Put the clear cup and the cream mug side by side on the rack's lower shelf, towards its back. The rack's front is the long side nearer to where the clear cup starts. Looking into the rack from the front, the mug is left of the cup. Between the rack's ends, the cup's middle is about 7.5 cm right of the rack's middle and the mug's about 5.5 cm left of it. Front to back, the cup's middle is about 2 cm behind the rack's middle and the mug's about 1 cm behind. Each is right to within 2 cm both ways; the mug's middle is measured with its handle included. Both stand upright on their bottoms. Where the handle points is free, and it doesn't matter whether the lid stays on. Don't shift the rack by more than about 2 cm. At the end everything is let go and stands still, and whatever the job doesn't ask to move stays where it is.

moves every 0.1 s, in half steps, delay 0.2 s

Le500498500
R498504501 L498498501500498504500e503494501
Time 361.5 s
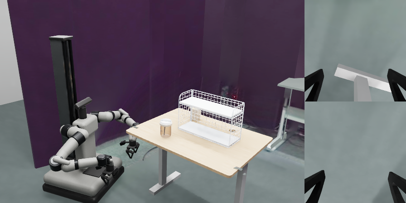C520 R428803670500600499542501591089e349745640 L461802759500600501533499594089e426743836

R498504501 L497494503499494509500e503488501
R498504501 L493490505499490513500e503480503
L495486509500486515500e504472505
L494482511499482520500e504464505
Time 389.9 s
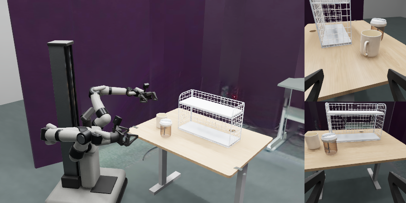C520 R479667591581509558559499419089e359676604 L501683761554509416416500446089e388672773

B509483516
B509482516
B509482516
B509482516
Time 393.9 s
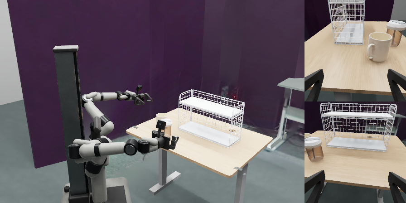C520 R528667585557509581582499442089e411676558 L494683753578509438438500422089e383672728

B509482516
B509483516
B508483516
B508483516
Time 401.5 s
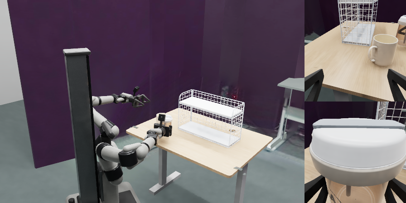C520 R524694673534509593594500465070e473680550 L492683747588509453453500412089e387672702

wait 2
R526498495500504500490
R549498492500506500490
R568502487500510500490
R572504489498510499490
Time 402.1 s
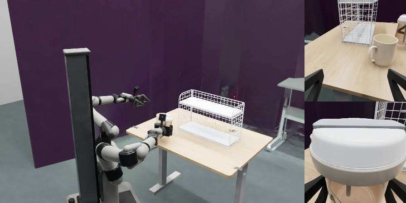C520 R531693671537508592593500463070e474680551 L492683747588509453453500412089e387672702

R567506491498510499490
R567502491498510499490
R567504491498510499490
R572502489500510500490
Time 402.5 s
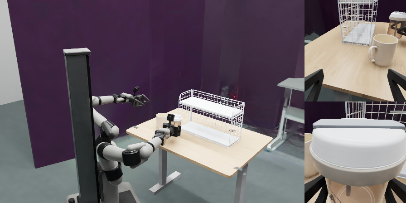C520 R543693669543508590590500457070e478680553 L492683747588509453453500412089e387672702

R572506489498510499490
R574504489498510499490
R567504491498510499490
R561506493498508499490
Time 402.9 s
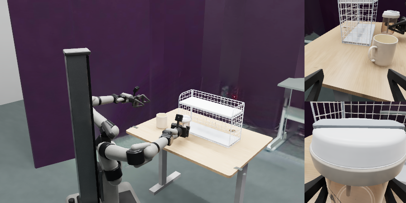C520 R559692666551507586586500449070e483681556 L492683747588509453453500412089e387672702

R552508495497506501490
R545508495500506500490
R534506497500504500490
R520506499e504496512
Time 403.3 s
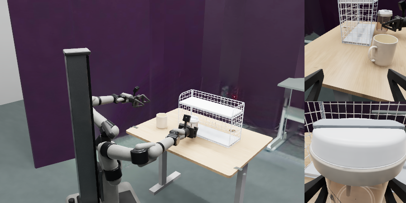C520 R569693665555508583583501445070e486682559 L492683747588509453453500412089e387672702

R515502500498502499490e502494512
R515500500
R517496501501502498490
R516498498500504500490
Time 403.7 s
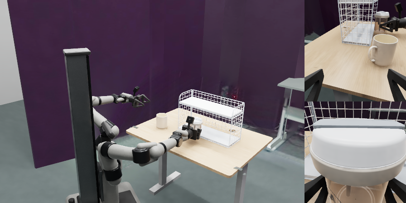C520 R573695664556509582583500444070e488682561 L492683747588509453453500412089e387672702

R512502498
R512502498
R512502496
R512504498
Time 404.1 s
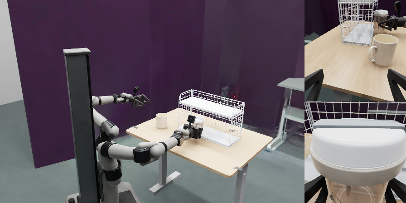C520 R576694664558508581582500442070e489682562 L492683747588509453453500412089e387672702

R511502500498502499490
R506502500
hold
hold
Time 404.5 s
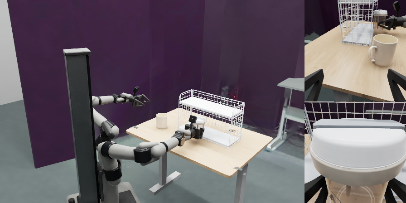C520 R577694664558508581581500442070e490683562 L492683747588509453453500412089e387672702

hold
R532504496500504500490
R561502493500510500490
R549506492500508500490
R542510498497506501490
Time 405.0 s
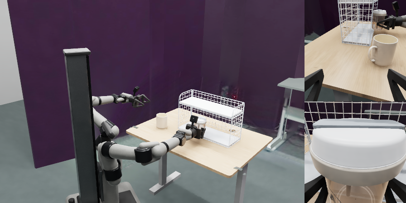C520 R583693663561507579579500439070e492683564 L492683747588509453453500412089e387672702

R556510501498506499490
R570504499501508498490
R569510507500508500490
R565514516499506502490
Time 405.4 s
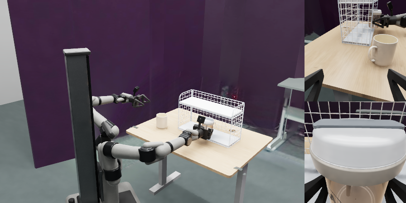C520 R597694661566507574575500433070e498686571 L492683747588509453453500412089e387672702

R554510520499504502490
R541510526
R532508526
R523506527
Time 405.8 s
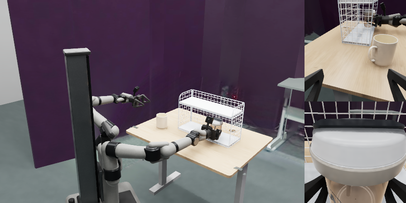C520 R608696664569508572572500431070e503689579 L492683747588509453453500412089e387672702

R514506519
R509504515
R510504513
R510502513
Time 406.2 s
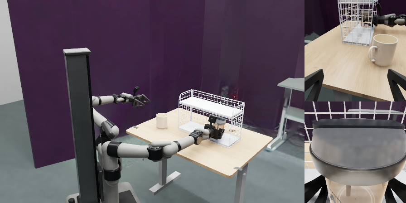C520 R611696667569508572573500431070e505691584 L492683747588509453453500412089e387672702

R505504513
R504506510
R505506509
R506506507
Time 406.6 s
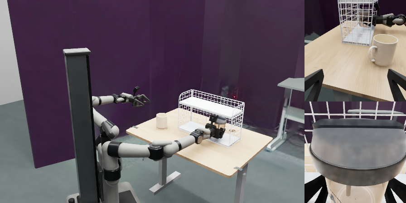C520 R612696669569508572573500431070e506692587 L492683747588509453453500412089e387672702

R505506509
R505506509
R502504505
hold
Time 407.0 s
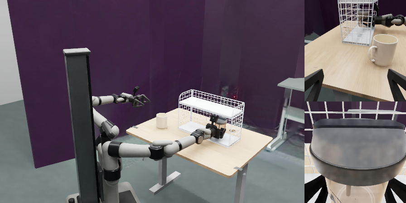C520 R614697670569508572573500431070e507692588 L492683747588509453453500412089e387672702

hold
hold
R500500500500500500521
R500500500500500500521
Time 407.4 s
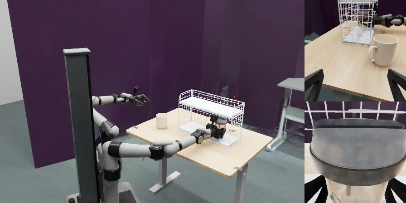C520 R614697671568508572573500431070e507693589 L492683747588509453453500412089e387672702

R500500500500500500516
hold
hold
hold
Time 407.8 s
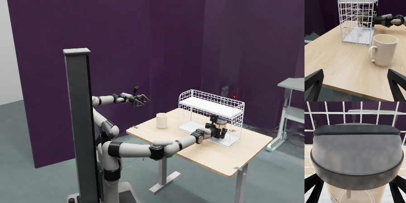C520 R614697671568507573573500431089e506692587 L492683747588509453453500412089e387672702

hold
R483502482
R465500464
R456500443
R459486431
R470484447
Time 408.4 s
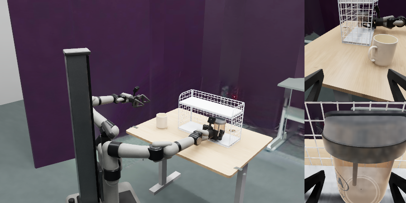C520 R607700667567510574574500433089e504691581 L492683747588509454453500412089e387672702

R460490460
R442496467502498501500
R449496477
R453488483503498499500
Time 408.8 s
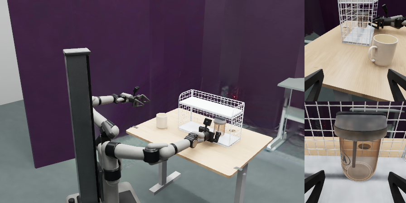C520 R597699661566509575575500434089e499688571 L492683747588509454453500412089e387672702

R441494495501494498500
R426500506500490500500
R455494499
R458494502503496499500
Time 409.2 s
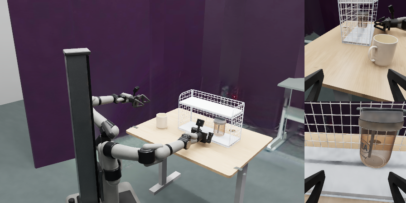C520 R585699661562509578579500438089e493685564 L492683747588509454453500412089e387672702

R445498512503494499500
R427502520502490501500
R452494511502494501500
R456494508502496501500
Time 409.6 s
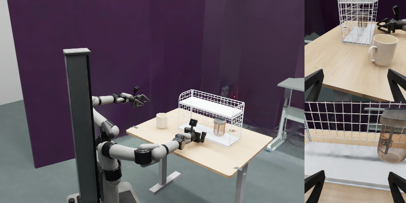C520 R574699664557509582582499443089e489684561 L492683747588509454453500412089e387672702

R447500513502494501500
R429502525502488501500
R453496513502494501500
R457498510500496500500
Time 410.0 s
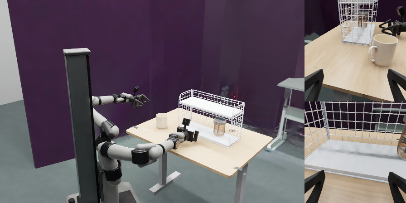C520 R561699668551509586586500449089e486682558 L492683747588509454453500412089e387672702

R446500516500494500500
R429502525502488501500
R453498515502492501500
R456500512502494501500
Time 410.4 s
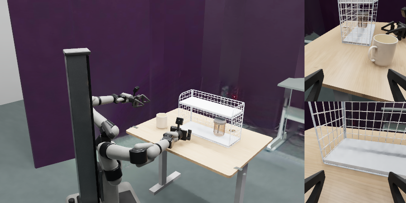C520 R550700673545509589589500455089e484681557 L492683747588509454453500412089e387672702

R445500518500494500500
R428502527500490500500e483486504
R454498518502492501500
R453498520502492501500
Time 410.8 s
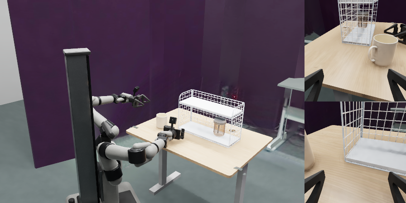C520 R540700676541509591591499459089e482680557 L492683747588509454453500412089e387672702

R438500529502490501500
R423502535500488500500
R450502522499492502500
R457502519499494502500
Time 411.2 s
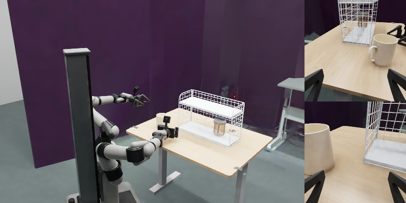C520 R529700680534508594594499466090e481679558 L492683747588509454453500412089e387672702

R459502522502494501500e490486513
R453502526502492501500e491482518
R459500522500492500500
R468498515
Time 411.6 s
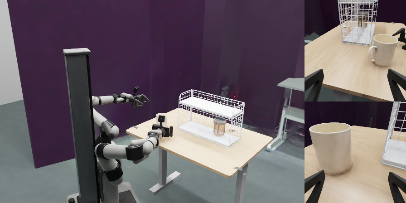C520 R522701684531509595595500469089e480677559 L492683747588509454453500412089e387672702

R478500511
R485500511501498503500
R486500512
R486500512501498503500e489486515
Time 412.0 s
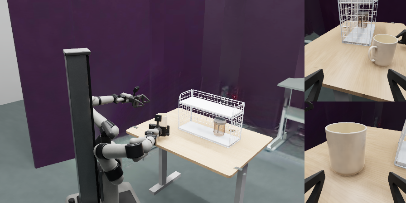C520 R518701686528509596596499472089e479675561 L492683747588509454453500412089e387672702

R489500511e485484515
R492498510
R494496510501498498500
R494500508
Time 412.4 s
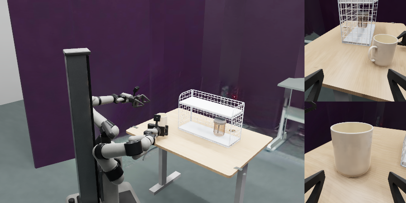C520 R515701689526508596597500474090e478674564 L492683747588509454453500412089e387672702

R495498507
R497498503
Re489492506
Re490492504
